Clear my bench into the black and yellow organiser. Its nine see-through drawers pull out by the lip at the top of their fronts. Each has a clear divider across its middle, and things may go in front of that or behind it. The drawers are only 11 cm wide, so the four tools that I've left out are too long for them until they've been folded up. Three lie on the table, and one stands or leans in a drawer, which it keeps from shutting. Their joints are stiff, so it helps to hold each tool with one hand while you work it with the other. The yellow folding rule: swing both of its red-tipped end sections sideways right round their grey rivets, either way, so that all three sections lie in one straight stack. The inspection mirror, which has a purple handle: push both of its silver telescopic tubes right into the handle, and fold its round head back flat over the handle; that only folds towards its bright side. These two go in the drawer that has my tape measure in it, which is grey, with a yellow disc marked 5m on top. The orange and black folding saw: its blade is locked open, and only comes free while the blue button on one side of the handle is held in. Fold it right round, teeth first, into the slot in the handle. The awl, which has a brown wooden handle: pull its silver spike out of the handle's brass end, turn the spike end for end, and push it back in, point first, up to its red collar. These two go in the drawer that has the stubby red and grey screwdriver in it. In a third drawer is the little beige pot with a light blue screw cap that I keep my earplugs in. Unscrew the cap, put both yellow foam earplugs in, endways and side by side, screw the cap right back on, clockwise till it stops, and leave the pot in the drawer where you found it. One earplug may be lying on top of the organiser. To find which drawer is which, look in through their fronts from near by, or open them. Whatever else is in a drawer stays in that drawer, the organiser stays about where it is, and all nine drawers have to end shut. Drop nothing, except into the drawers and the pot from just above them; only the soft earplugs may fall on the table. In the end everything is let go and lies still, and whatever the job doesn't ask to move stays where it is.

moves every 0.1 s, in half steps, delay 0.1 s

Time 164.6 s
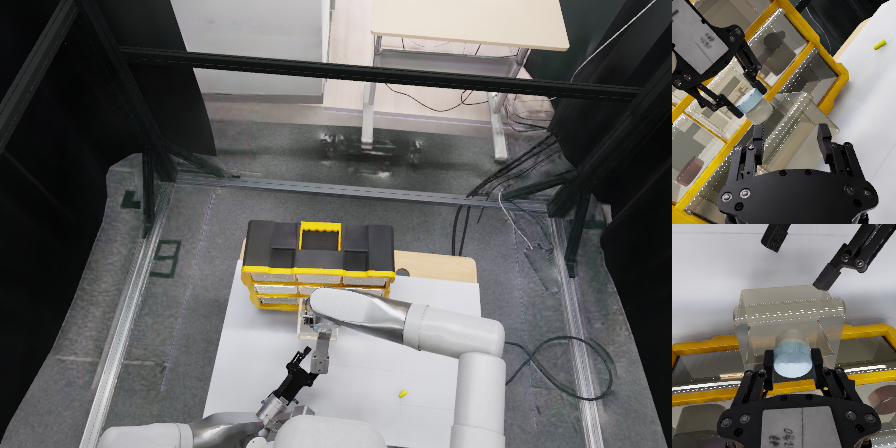C561 R493799333488598514401488503033e572710298 L492808315561490579561569461049e395759256

R537494454513502530490 L522484474496502488500
R537496450511502531490 L522486474496502488500e506514475
R535498454509502529490 L523488476496502490500e506514471
R530500461508502523490 L516490483496500490500
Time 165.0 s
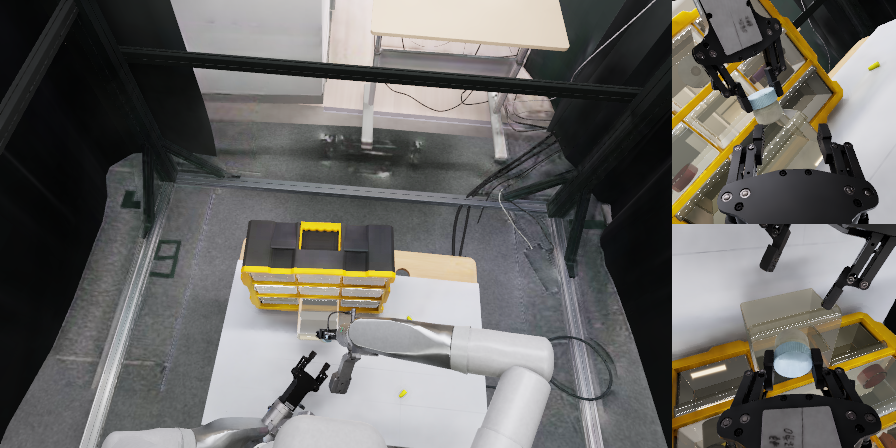C561 R499798325467591524406466501033e593711290 L496805312561487578565564460049e396761253

R525500468507502517490 L514490486497500492500
R515500479504502510490 L509492491
R512502484502502510490 L507494491499502496500
R510500488504500512490 L507496491
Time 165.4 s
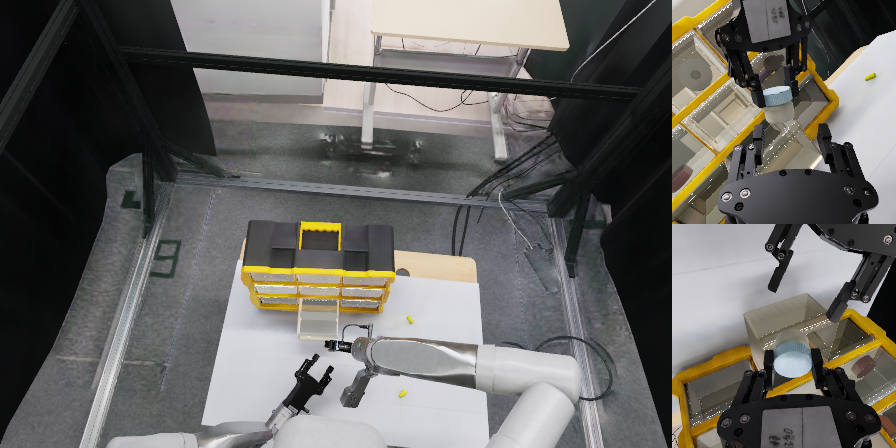C561 R502797320457586528411455500033e603713282 L498803310560486578568561459049e397762251

R514502486503500508490 L507496491497500496500e503506479
R512500486503502508490 L506498489e503506477
R510500488503502508490 L507496491497500496500
R512502488501502506490 L507496491
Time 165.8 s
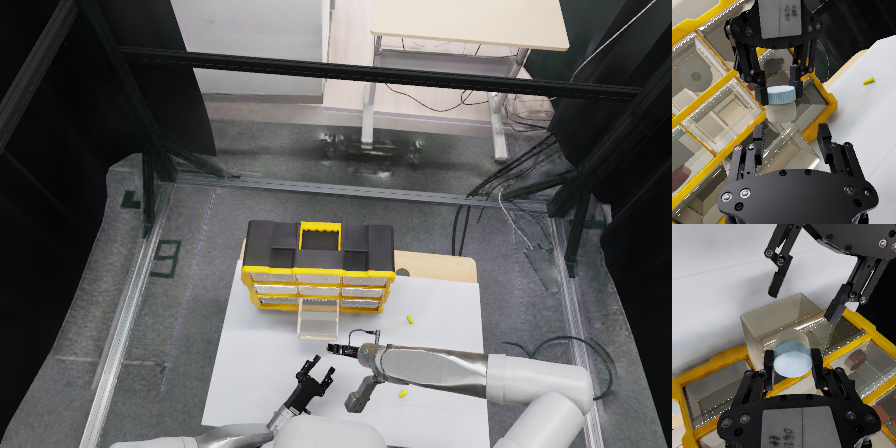C561 R504797318452582530414450499033e607714278 L499802309560485579569559459049e398763249

R510500488501500506490 L507494493499502496500
R507500491503500506490 L505496493
R505502495 L503498495e502504488
R504502497 L501500496e502504486
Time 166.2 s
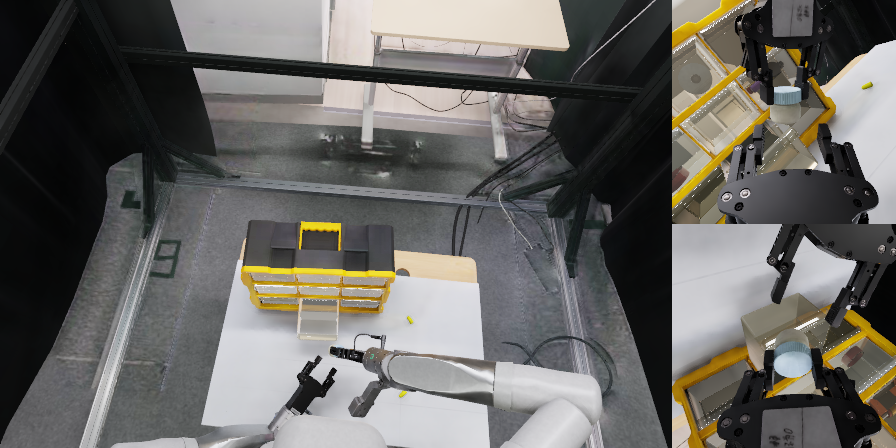C561 R505796316448580532416446499033e611715274 L500802308560484578570558458049e398763249

L501502496
L501502496
L501502496
L501502496
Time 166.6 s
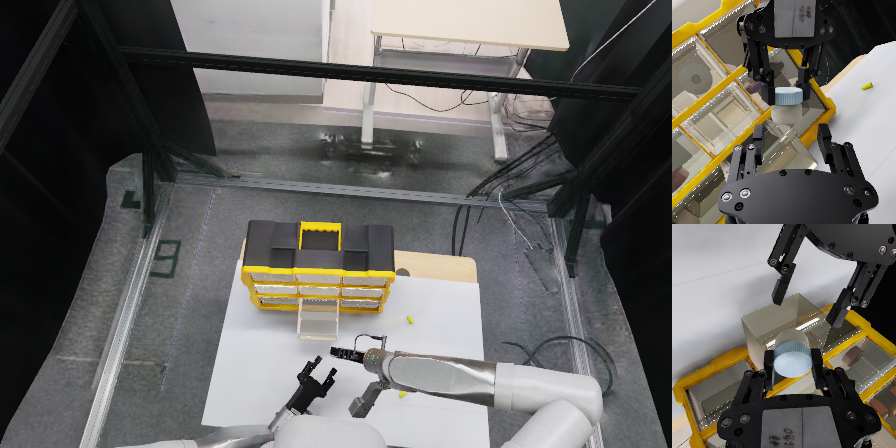C561 R506797315448579532416446499033e611715274 L500802308560484578570558458049e398764247

L501500496
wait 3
L512498514
L521494529
L522490537
L512494522
L509496517
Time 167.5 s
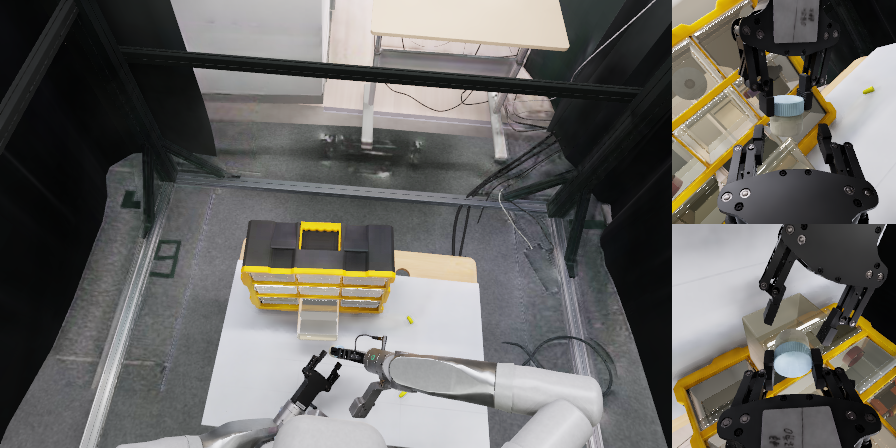C561 R506797315448579532416446499033e611715274 L504801312561484578570558457049e400765249

L511498517502500502500
L511496521
L509498517
L506498515
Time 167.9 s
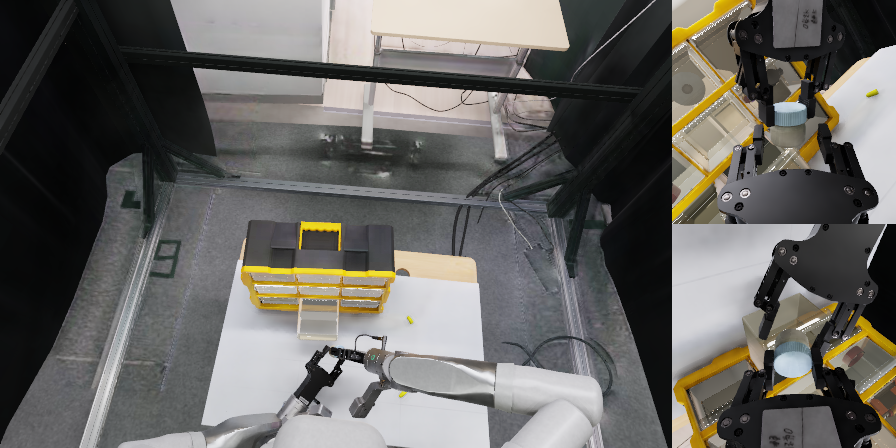C561 R506797315448579532416446499033e611715274 L506800315561484578569558458049e401766250

L508498513
L508498515
L506498513
L504498510502500502460
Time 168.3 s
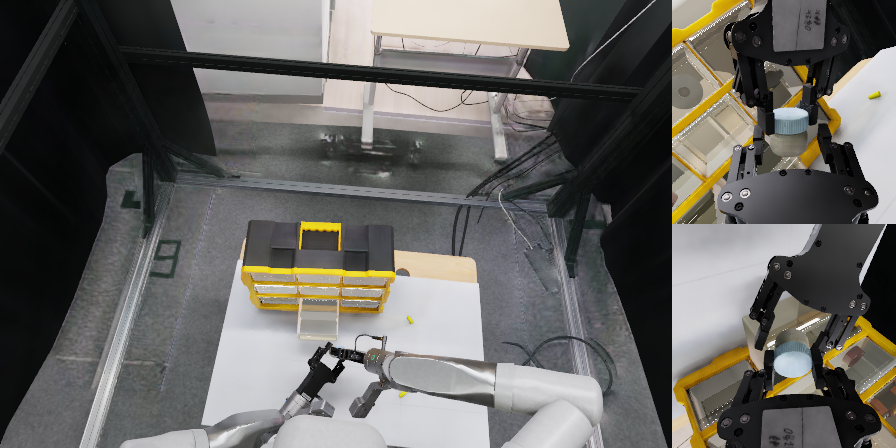C561 R506797315448579532416446499033e611715274 L507800317561484578569558458049e402766251

L501500504502500502460
L500500502500500500462
L500500502500500500468
L500500502500500500468
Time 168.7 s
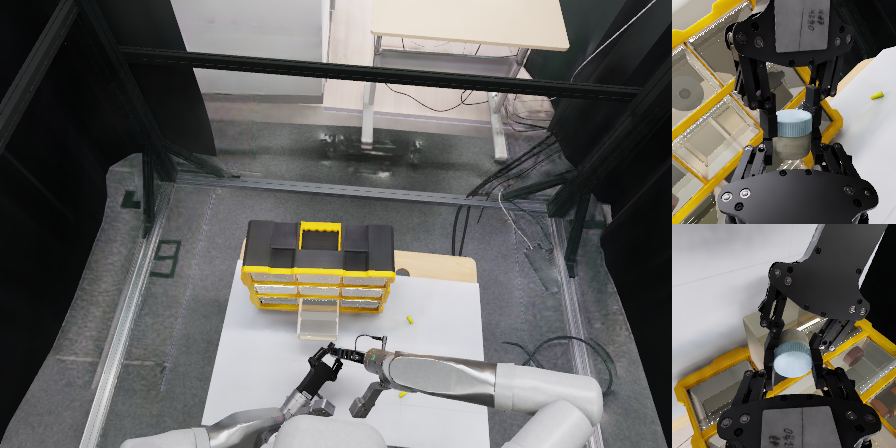C561 R506797315448579532416446499033e611715274 L507800318561484578569559458033e402767251

L500500502500500500468
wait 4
R498500500508486497490
R498500500517474493490
R500500498521470491490
R500500498521468489490
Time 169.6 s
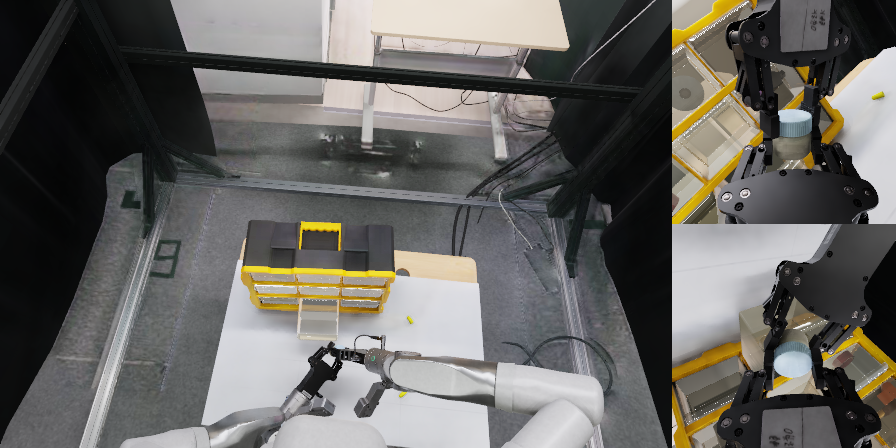C561 R506797316447579532415449485033e611714274 L507799318561484578569559458033e402767251

R500500498521468489490
R500500498519468491490
R500500498519468491490
R500500498521468491490
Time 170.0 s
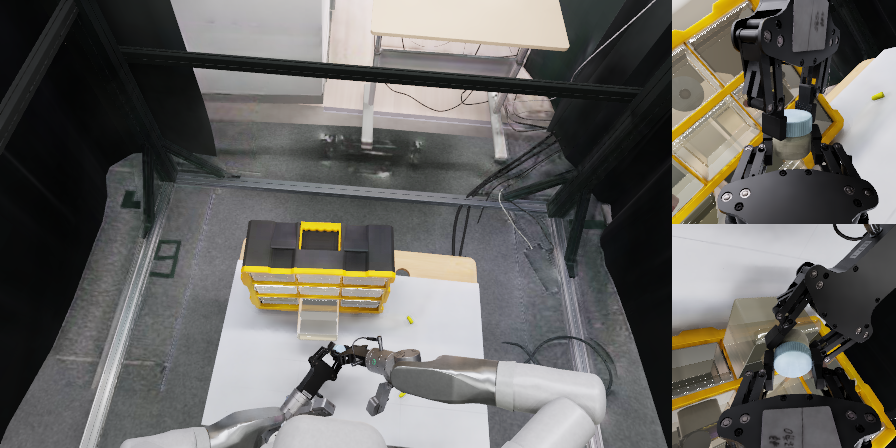C561 R506797316445578531419460458033e611711274 L507799318561483578569559458033e403767251

R500500498521470491490e500498500
R500500498521470491490e500498500
R498498498519470491490
R500498498519468491490
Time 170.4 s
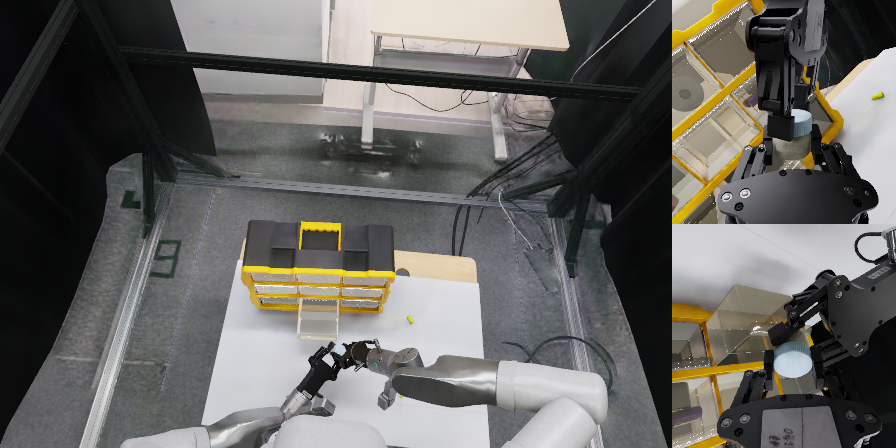C561 R506797316444577531428473436033e611710274 L507799318561483578569559458033e403767251

R498500498521468491490
R498500498521468491490
R498500498521468491490
R498498498519468491490
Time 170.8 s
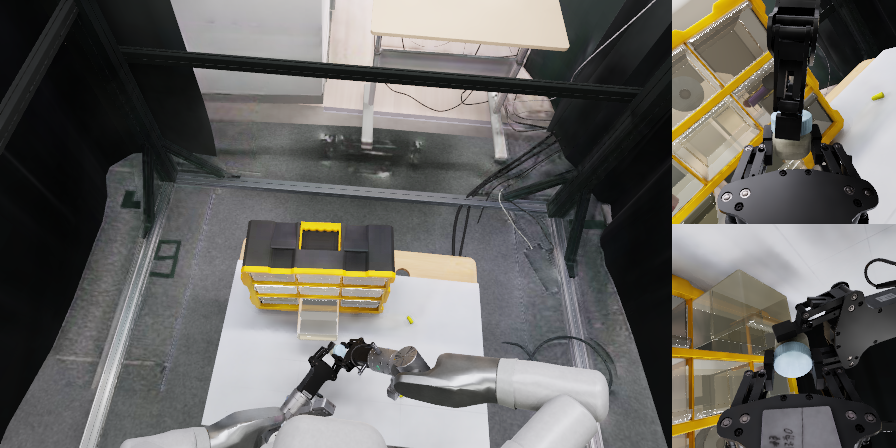C561 R506797316442576530444489418033e610707275 L507799318561483578569559458033e403767251

R500498498519468491490
R498498498521470491490e498494502
R498500498521470491490e498496502
R498500498521468491490
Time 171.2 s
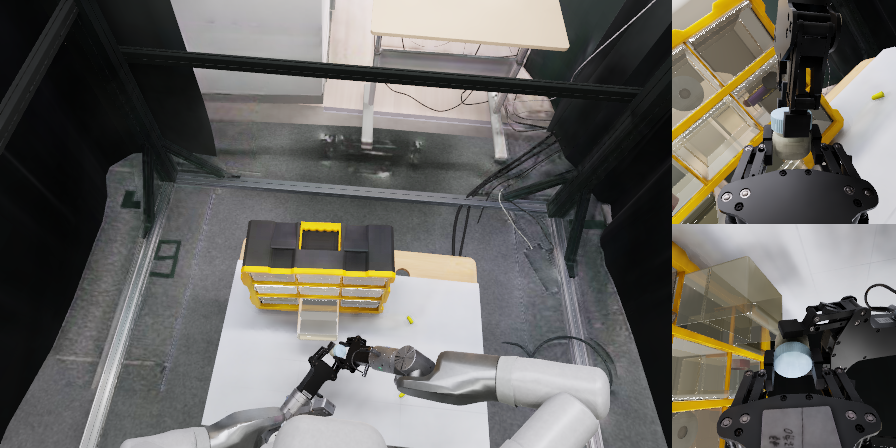C561 R506796316441576528461503408033e609705276 L507800318561484578569559458033e403767251

R503490495512482496490
R511480494
R517470491
R521468491
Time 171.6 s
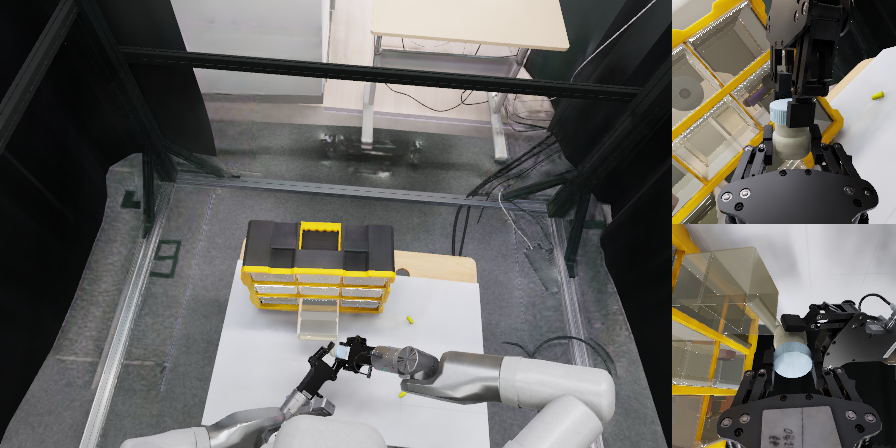C561 R507794314440576526474513404033e610703274 L507800318561484578569559458033e403767251

R516480498
R507492503e508506489
Re503510495
hold
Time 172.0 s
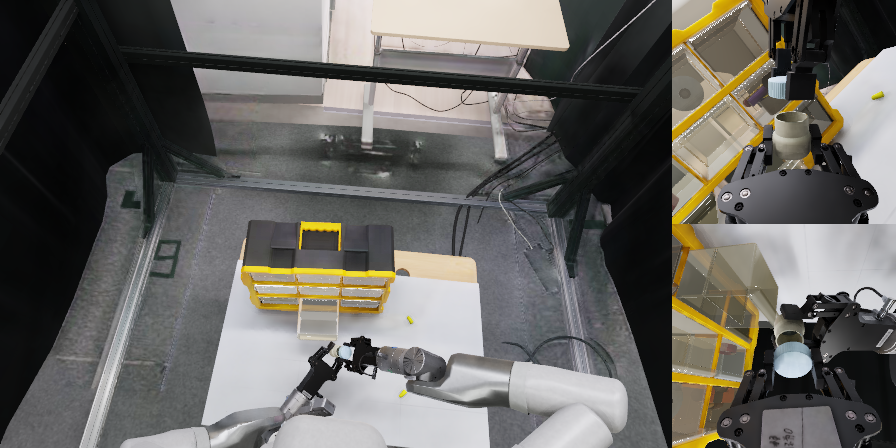C561 R510791313440576526474513404033e613701271 L507800318561484578569559458033e403767251

hold
hold
R524522500496500488490
R544544499491498479490
R544544499491498481490
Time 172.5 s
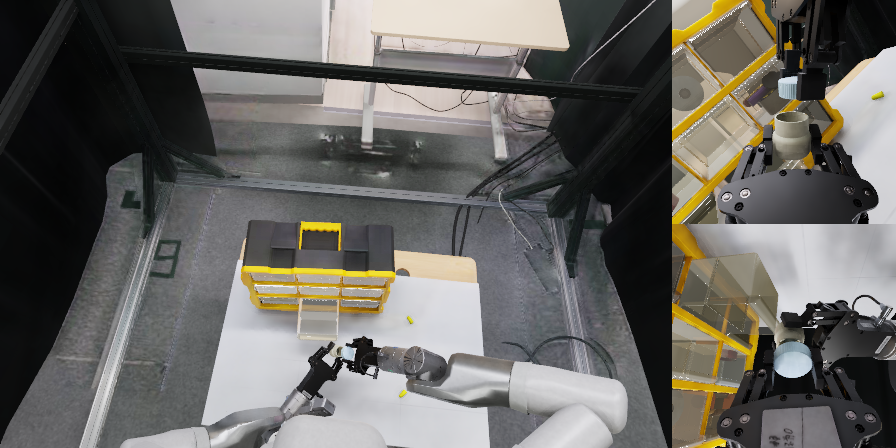C561 R512793313444579524475512404033e613702271 L507800318561484578569559458033e403767251

R545544501493500481490
R551550500490500477490
R544544499491500479490e495516509
R545544501493500479490e497520509
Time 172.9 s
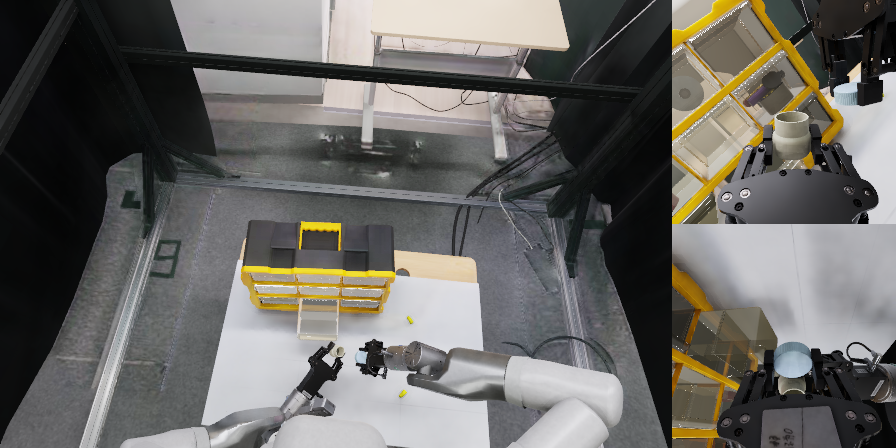C561 R522803313456588519477509403033e611701273 L507800318561484578569559458033e403767251

R546548497491500479490
R542544497491498481490
R546546497491498481490
R552550498488500478490e486520516
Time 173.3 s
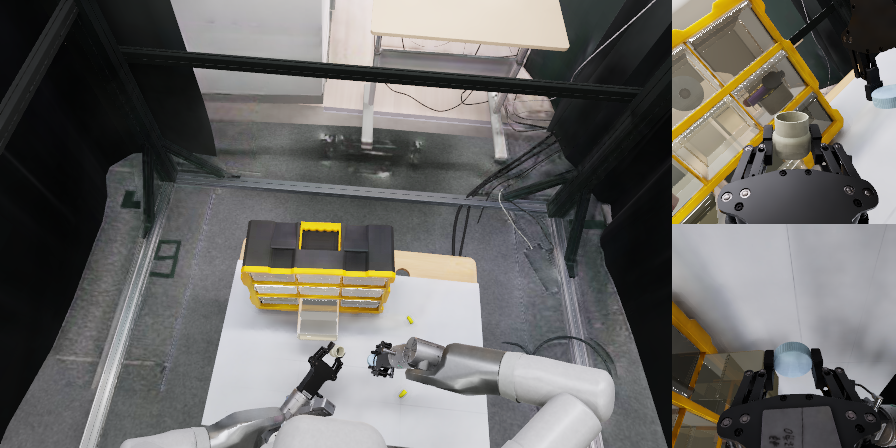C561 R530810313467594514478507403033e610703275 L507800318561484578569559458033e403767251

R546546497491500479490e488524514
R540546498491500481490
R542546497491498481490
R542542499491498481490
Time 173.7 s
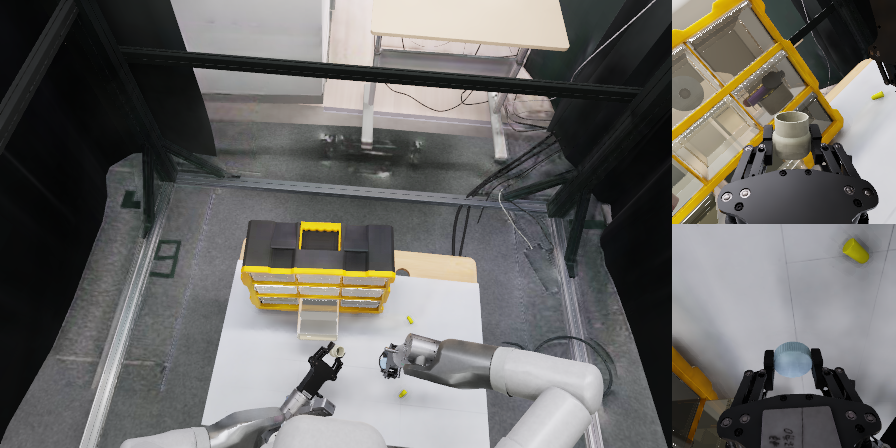C561 R541820312483598506479503402033e607707279 L507800318561484578569559458033e403767251

R526526498494500489490e493522507
R514526500497500492490e500528500
R506530497
R506528499
